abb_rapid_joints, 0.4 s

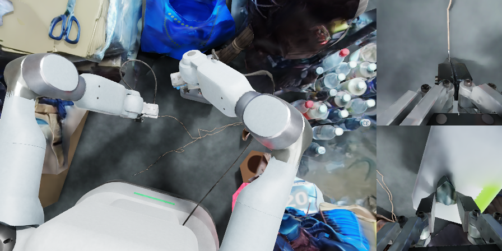R joints -156 -85 73 66 32 -28 -46, 511 -80 150, 6 -17 -98, 91 42 -1, 27. L joints 166 75 -55 -79 -79 21 2, 346 159 10, -1 0 -100, -99 -14 1, 1. Camera 277 -67 1203, 6 1 -100, 26 -97 0
T_ROB_R: MoveAbsJ [-156.3,-85.0,73.3,65.8,32.5,-28.3,-45.6], vmax, fine, tool0;
T_ROB_R: g_MoveTo 27.2;
T_ROB_L: MoveAbsJ [165.7,75.3,-55.1,-79.2,-78.8,21.3,1.6], vmax, fine, tool0;
T_ROB_L: g_MoveTo 1.2;

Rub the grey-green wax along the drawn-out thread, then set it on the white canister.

T_ROB_R: MoveAbsJ [-149.0,-79.1,74.1,77.0,33.2,-31.0,-45.7], vmax, fine, tool0;
T_ROB_R: g_MoveTo 0.0;
T_ROB_L: MoveAbsJ [155.7,70.8,-54.9,-90.9,-79.7,22.9,2.1], vmax, fine, tool0;
T_ROB_L: g_MoveTo 0.0;
